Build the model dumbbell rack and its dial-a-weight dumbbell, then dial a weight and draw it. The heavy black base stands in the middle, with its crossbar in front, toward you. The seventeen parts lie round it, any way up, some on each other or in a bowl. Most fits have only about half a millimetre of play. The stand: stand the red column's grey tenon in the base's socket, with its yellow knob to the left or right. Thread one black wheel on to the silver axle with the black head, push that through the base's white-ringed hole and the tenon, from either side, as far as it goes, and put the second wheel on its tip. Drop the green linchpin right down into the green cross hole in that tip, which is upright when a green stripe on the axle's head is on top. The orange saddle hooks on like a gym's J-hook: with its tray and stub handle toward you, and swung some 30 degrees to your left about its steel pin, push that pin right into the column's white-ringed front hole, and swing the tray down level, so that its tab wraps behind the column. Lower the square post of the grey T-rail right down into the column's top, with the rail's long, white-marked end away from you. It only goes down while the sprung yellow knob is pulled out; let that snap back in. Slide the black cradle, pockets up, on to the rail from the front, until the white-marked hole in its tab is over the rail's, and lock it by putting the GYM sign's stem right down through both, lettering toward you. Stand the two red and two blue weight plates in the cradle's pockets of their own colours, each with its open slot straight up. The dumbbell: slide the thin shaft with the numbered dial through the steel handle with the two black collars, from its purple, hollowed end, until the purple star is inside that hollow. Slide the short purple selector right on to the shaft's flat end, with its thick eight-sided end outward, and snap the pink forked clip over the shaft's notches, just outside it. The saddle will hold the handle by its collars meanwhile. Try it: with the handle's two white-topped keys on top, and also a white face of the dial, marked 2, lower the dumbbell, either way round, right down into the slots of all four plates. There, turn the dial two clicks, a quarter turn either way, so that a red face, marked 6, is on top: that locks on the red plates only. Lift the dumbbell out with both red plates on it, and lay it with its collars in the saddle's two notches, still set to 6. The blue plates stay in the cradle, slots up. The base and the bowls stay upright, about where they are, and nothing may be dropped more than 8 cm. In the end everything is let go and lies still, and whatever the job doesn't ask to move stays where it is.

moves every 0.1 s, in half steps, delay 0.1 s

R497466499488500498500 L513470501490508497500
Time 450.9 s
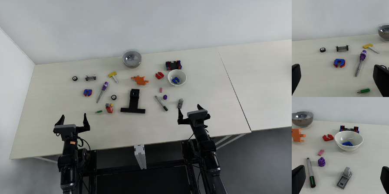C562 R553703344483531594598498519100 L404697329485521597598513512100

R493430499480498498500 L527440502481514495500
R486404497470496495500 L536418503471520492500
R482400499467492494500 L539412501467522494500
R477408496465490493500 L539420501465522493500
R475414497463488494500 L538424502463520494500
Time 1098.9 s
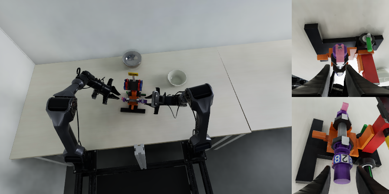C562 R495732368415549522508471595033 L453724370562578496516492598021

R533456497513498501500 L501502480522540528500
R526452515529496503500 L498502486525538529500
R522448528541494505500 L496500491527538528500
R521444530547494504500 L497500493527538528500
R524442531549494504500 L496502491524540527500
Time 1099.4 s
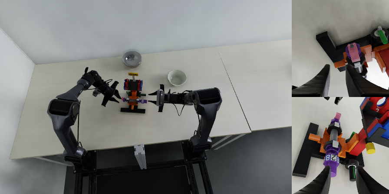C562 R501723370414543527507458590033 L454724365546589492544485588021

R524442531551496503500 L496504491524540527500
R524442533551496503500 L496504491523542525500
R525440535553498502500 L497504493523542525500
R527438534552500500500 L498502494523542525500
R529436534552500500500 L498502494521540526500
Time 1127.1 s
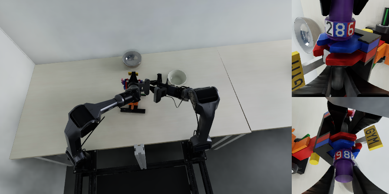C562 R496710385413524544504416554022 L476710387490570571494570429016

R502500499463502504490
R501500497458500504490
R501500497456500503490
R503500497456500503490
R503500497456500503490
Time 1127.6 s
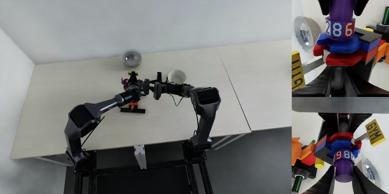C562 R495710385413532537506432573022 L475710387490570571495570429016

R503502497456500503490
R503500497456500503490
R503500497456500503490
R503500497456500503490
R503500497457500505490
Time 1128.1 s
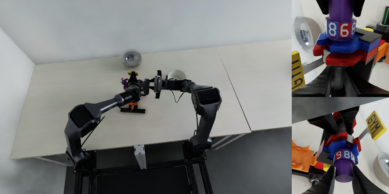C562 R495710385412540527507456589022 L475710387490570571495570429016

R503500497455500506490
R503502497455500506490
R503500497469500504490
R503500497482500503490
R504500498492500501490
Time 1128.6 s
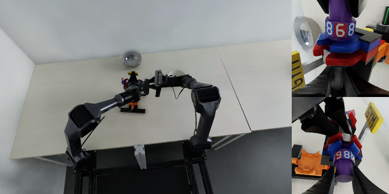C562 R495710385411543517509480598022 L475710387490570571495570429016

hold
hold
hold
hold
hold
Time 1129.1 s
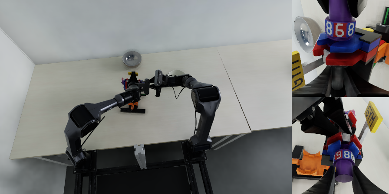C562 R496710385411543516509482598022 L475710387490570571495570429016

hold
hold
R502500499500500500514
R500500500500500500510
R500500500500500500506
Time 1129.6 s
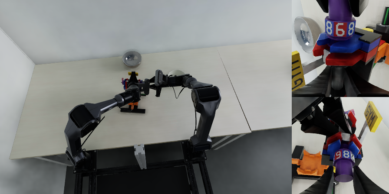C562 R496710385411543516509483598028 L476710387490570571495570429016

hold
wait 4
R499500498517500499500
R497498499533500497500
R499500498546500496500
R500498500550502495500
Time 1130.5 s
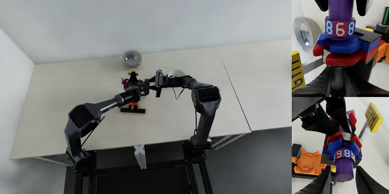C562 R496711385411542519508474596032 L476710387490570571494570429016

R499496503552502494500
R499496503552502494500
R499496503552502494500
R501498502552502494500
R500498500552502494500
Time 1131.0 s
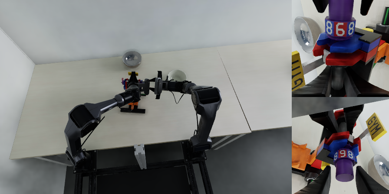C562 R496710385412535532507443582032 L476710387490570571494570429016

R499496498552502494500
R498494496550502495500
R498494496549500497500
R498498496533500497500
R498502494517500499500
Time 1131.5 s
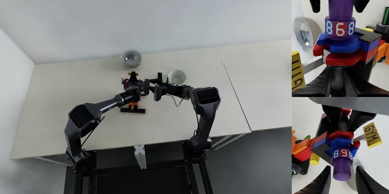C562 R496709386413526543504418557032 L476710387490570571494570429016

R497504493
R497506493
R497506493
R497506493
R498504494
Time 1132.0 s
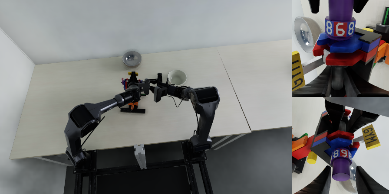C562 R496709386414524544504415553032 L476710387490570571494570429016

R500504496
R501502497
hold
hold
R500500500500500500480
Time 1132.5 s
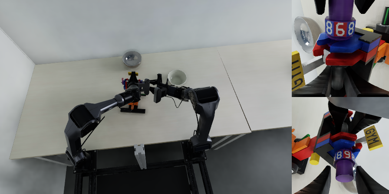C562 R496710385413524544504416553032 L476710387490570571494570429016

R500500500500500500480
R500500500500500500490
R500500500500500500491
R500500500500500500491
R500500500500500500491
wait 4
R501498502486500502490
R501498502470500501490
R501500502460500503490
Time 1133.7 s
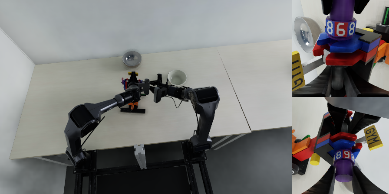C562 R496710385413524543505418557022 L475710387490570571494570429016

R501498502458500502490
R500498500457500500490
R503498501457500500490
R503500501455500501490
R503500501455500501490
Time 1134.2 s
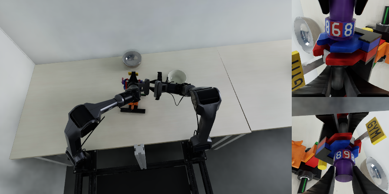C562 R496710385412533535507438578022 L475710387490570571494570429016

R502498499457500500490
R502498499457500500490
R503498501457500500490
R503500501456500503490
R501500502470500501490
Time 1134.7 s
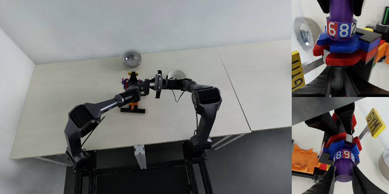C562 R496710385412541522509467594022 L475710387490570571494570429016

R501500502483500501490
R501500502494500500490
hold
hold
hold
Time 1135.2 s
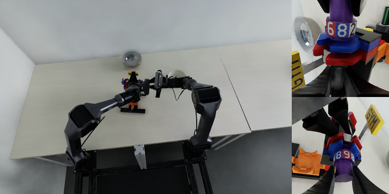C562 R496710385411542520509473596022 L475710387490570571494570429016

hold
hold
hold
hold
R501498502502500499514
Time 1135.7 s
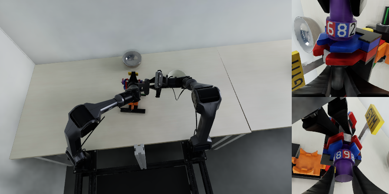C562 R496710385411542519509474596022 L475710387490570571494570429016

R501498502502500499510
R501500502500500500506
hold
hold
hold
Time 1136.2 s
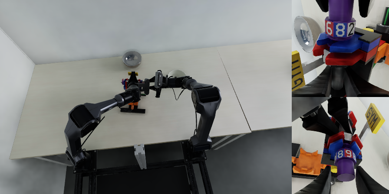C562 R496710385411542519509475596032 L475710387490570571495571429016

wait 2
R520496496504500498500
R540492492506500498500
R552484485512500497500
R549476478516498498500
R539474473519498499500
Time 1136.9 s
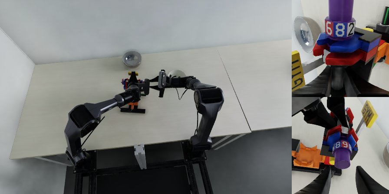C562 R502709385412542521510472595032 L475710387490570571494570429016

R544468469522498500500
R550462464525498498500
R536472472519498499500
R518484482513498499500
R504496488
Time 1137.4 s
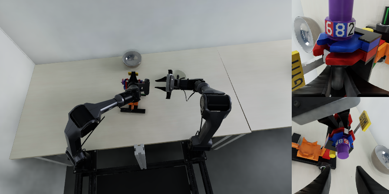C562 R510703380412539526508459591032 L475710387490570571494570429016

R501500491
R501500491
R500498494
R500498496
hold
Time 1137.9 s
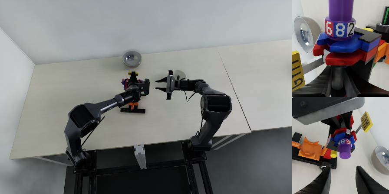C562 R511703379412539526508458590032 L475710387490570571494570429016

hold
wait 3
L500496500
L499490498
L499486498
L499480498
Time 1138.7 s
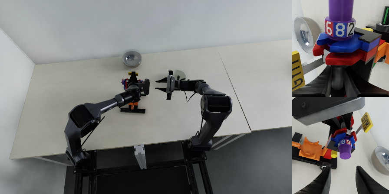C562 R511703379412539526508457590032 L476710387490570571494570429016

L499476498
L500470500
L500466500
L501462502
L499458503
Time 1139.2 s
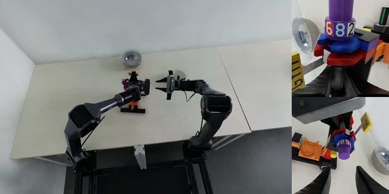C562 R511703379412539526508457590032 L476710386490572569493569428016

L499454503
L499450503506500498490
L499448503506498498490
L500452504506498498490
L498452505506498500490
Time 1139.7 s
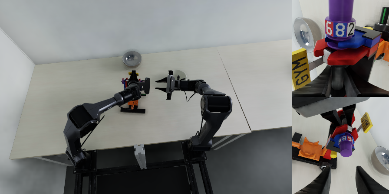C562 R511703379412539526508457590032 L476707386490572568493568427016

L497452503506500500490
L499454503506500498490
L499452503507500497490
L499452503507498497490
L497452503506498498490
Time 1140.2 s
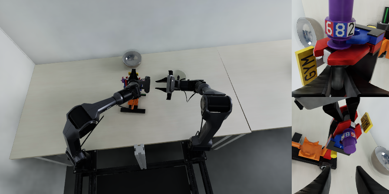C562 R511703379412539526508457590032 L476704386490572569493568427016

L499458503506498498490
L499464503506500498490
L497466503506500498490
L496468502506500500490
L496468502506498500490
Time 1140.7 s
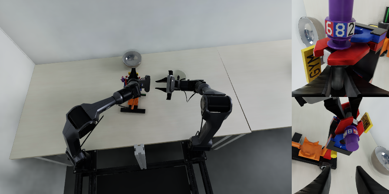C562 R511703379412539526508457590032 L476702386490572569493568427016

L497474503506498498490
L497482503
L497490503
L497496503
hold
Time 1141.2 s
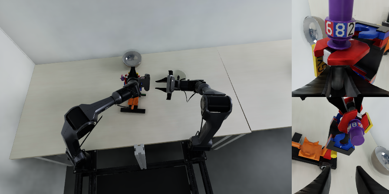C562 R511703379412539526508457590032 L476699386490571570494570429016

hold
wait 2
L498488496
L499476492501502502490
L496472465
L495476440
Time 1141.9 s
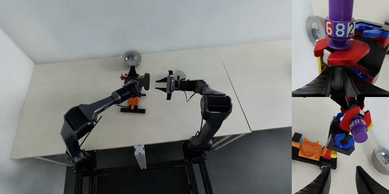C562 R511703379412539526508457590032 L476696386490570571495571430016

L495498420
L494520412
L493526431
L496548448
L494566459496498502490
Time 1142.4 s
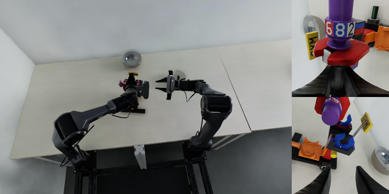C562 R511703379412539526508457590032 L475695371491570571494571430016

L496572465
L500580478
L504588490499502503490
L507586495
L506588498
